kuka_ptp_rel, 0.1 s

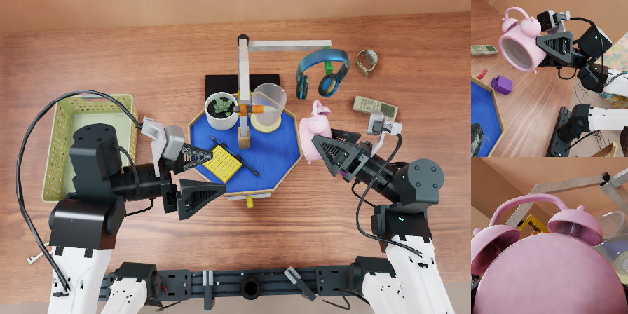R joints -5 51 22 31 -57 52, 275 -137 279, 63 78 1, 50 -39 -77, 83. L joints -6 53 57 -40 71 0, 190 73 346, 18 -96 -20, -79 -26 56, 93. Camera 33 31 895, 32 0 -95, -2 -100 -1

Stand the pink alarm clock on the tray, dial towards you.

R: PTP_REL {A1 2.74, A2 -0.03, A3 0.52, A4 0.49, A5 0.33, A6 2.16}
R: GRIP(41.7)
L: PTP_REL {A1 -0.15, A2 -0.24, A3 -0.06, A4 0.27, A5 -0.22, A6 -0.25}
L: GRIP(93.5)
